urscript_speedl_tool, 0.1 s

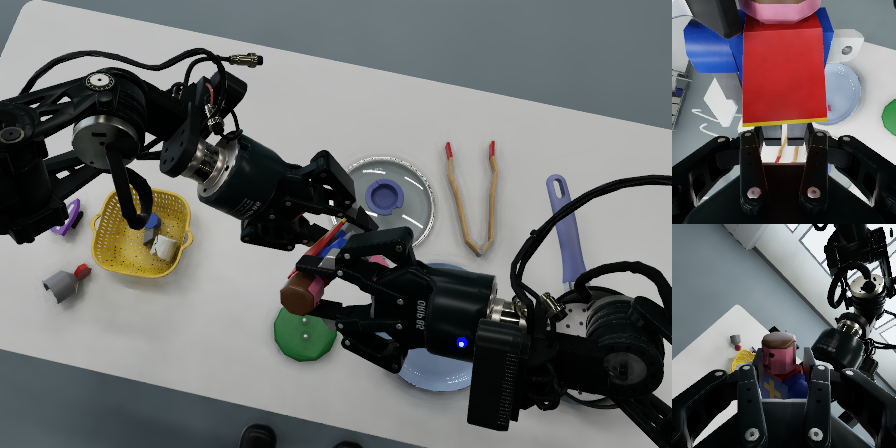R -23 576 108, -94 26 23, -1 -68 74, 43. L 10 659 183, 74 64 -21, -67 67 -33, 43. Camera 992, 0 96 28, 100 0 0

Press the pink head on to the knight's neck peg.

speedl(in_tool([-0.002, 0.004, -0.001, 0.00, 0.00, 0.00]), a=5) # right
rq_move(128) # right
speedl(in_tool([0.000, 0.000, 0.000, 0.00, 0.00, 0.00]), a=5) # left
rq_move(254) # left
